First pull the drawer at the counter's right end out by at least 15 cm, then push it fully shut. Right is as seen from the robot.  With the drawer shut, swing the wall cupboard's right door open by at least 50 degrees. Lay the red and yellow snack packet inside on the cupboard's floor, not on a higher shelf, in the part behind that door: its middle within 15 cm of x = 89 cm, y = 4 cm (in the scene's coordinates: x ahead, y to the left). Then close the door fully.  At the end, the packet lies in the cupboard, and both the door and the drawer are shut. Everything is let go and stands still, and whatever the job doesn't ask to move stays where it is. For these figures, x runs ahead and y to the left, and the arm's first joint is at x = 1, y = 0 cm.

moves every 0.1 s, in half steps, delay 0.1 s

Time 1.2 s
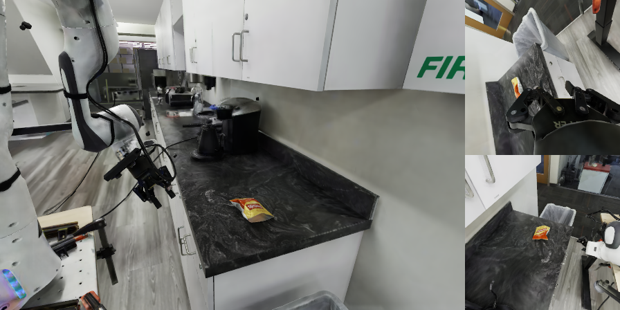C522 R451612408564571472425567497057e416460376

R500700544479452470495
R504648534485468478495
R505596524492482485500
R514544521498494490500
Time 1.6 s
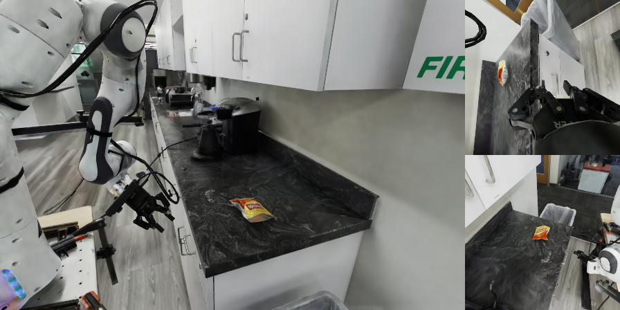C522 R448636411576562479435572476052e428480395

R522508520503498491500
R523492519504498493500
R519490515503498494500
R513492509
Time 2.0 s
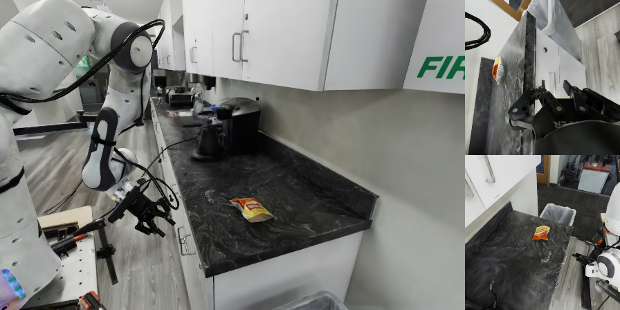C522 R450638413577560480437573476052e429485399

R507494504
R503496500
hold
hold
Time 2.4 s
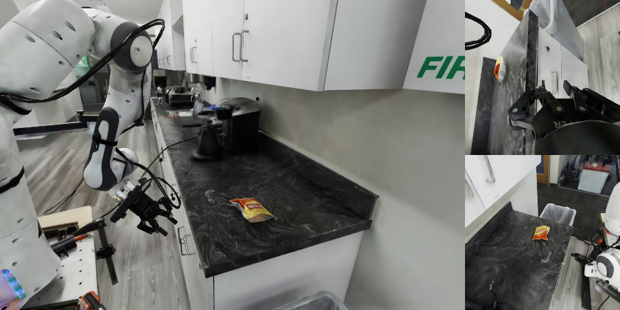C522 R451638414578559480437574476052e429485399

hold
hold
hold
hold
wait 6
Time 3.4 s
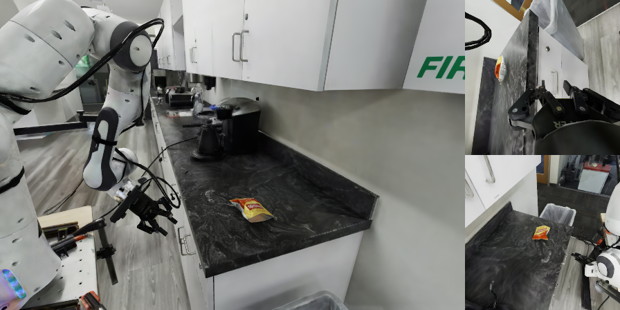C522 R451638414578559480438574476052e429485399

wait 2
R499518507499516483500
R496534513499532466500
R488556519495546455500
R478582523494554451500
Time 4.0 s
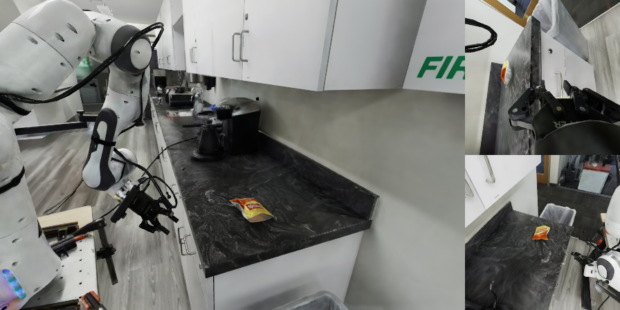C522 R453636415583549473446582483052e426492404

R475598521494558448500
R479604514492562447500
R483606509491564445500
R485604508491566445500
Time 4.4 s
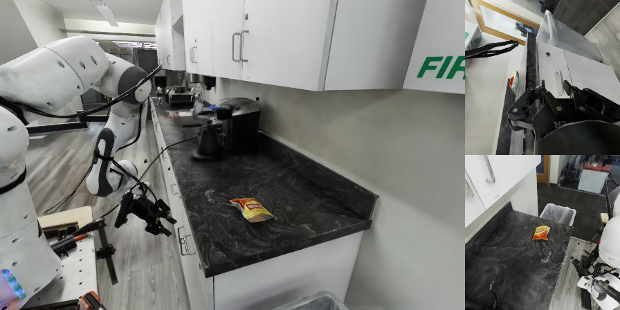C522 R451644419584526452468594494052e418514415

R490598507491562451500
R496592510493558455500
R522576518495546468500
R546560524499536480500
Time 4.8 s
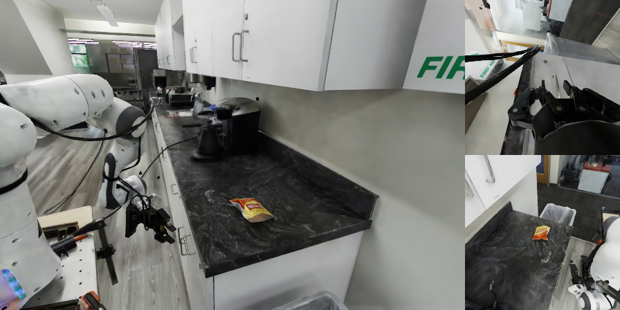C522 R452654421576505435490599497052e411539418

R555542523500528492500
R549530512496522499500e488578478
R524524498493518505500e485558484
R504524490492514506500
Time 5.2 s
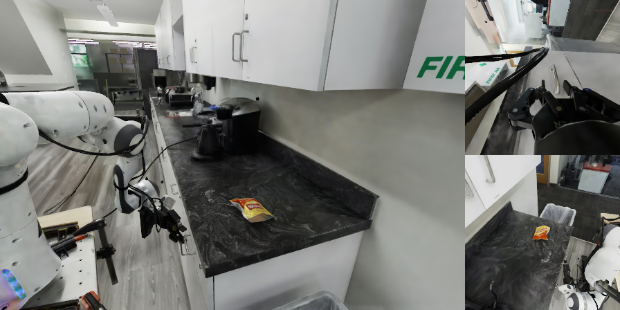C522 R462655426571502429497600500052e409550416

R490528488493510507460
R485530486493508507460
R487530485493510507460
R489528482493510510460
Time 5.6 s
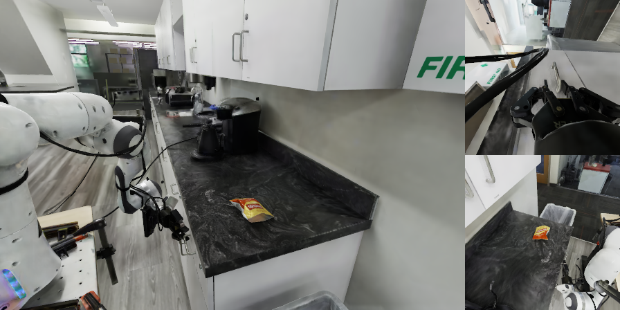C522 R461656426570502429497600499030e408552416

R494522486496508507469
R498514496499506504479
R500506503500504503488e489508500
R502506504501502501490e489504500
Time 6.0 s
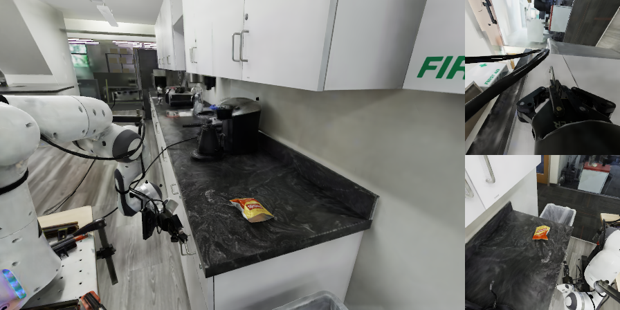C522 R460658424568501426494600496010e407555415

R487506499501500501490
R474506495501498501489
R446506485
R418506473
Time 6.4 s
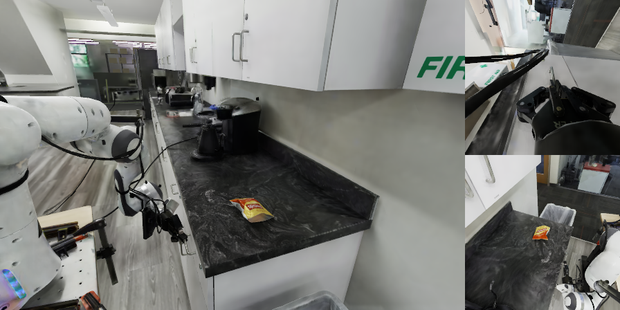C522 R460658424567501426494600496010e405555415

R391506464
R371506457
R361506453506498503490e453454522
R359506451507498504490e450452522
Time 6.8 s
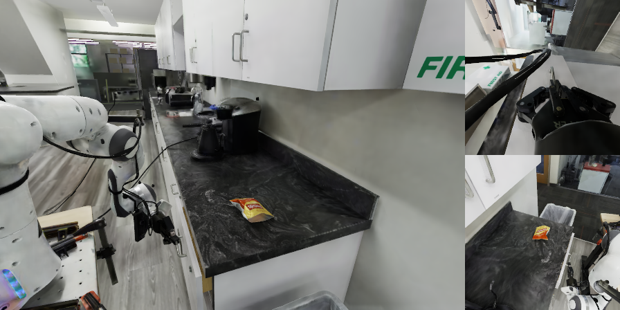C522 R449658419567498426496600494010e401554416

R362506454506498505490
R370506455507496507490
R375506458507496507490
R377506459507496507490
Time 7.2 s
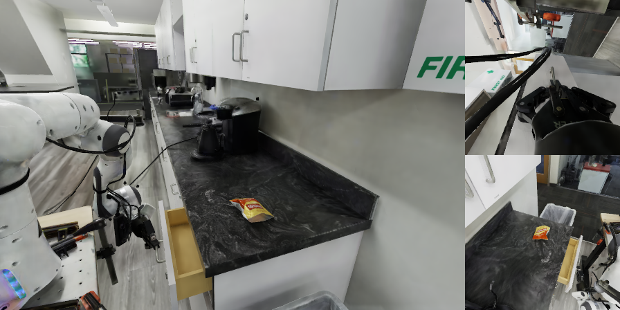C522 R432658413566497425496600493011e395551418

R407506471507496507490
R436506481507496507490e478470509
R461506492509496505490e488472508
R477506498509496505490
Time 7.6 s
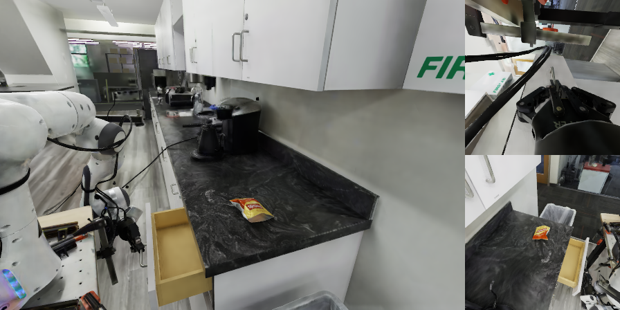C522 R422658409566497425496600493011e391550418

R484506499509496505490
R484506499509496505490
R484506499509496505490
R484506499509496505490
R484506499509496505490
R484506499509496505490
R484506499509496505490
R484506499509496505490
R484506499509496505490
R484506499509496505490
R499506504509496505490
R512506511509496505490
R536506520509496505490
R563506529509496505490
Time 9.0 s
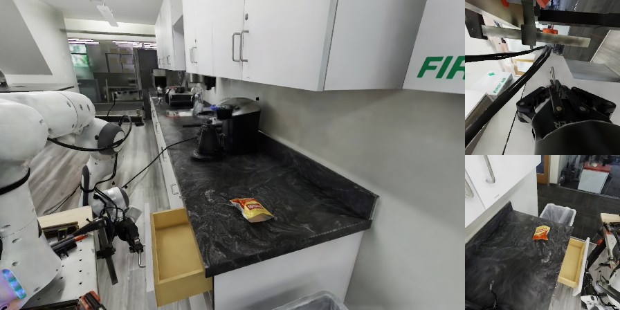C522 R423658409566498425496600494011e391550418

R585506538507496507490
R602506543507496507490
R609506547507496507490e531490502
R614506548506496505490e530494500
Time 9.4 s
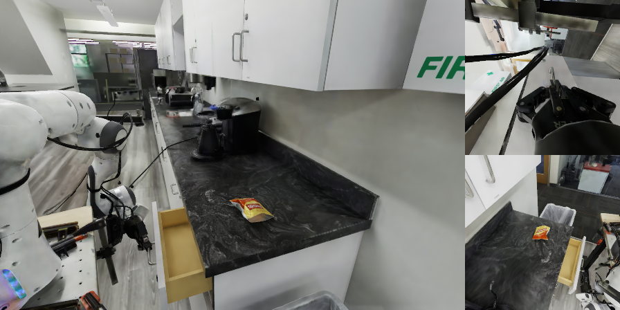C522 R433658413566499425496600495010e393550418

R611506548506494505490
R605506546504494504490
R604506544504494504490
R604506544503494503490
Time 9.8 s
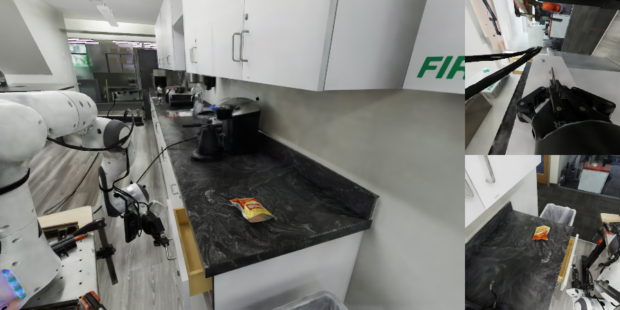C522 R447658419565501424494600496010e397551418

R608506545503494503490
R609506547503494503490
R585506538501494501490
R559506528503494500490
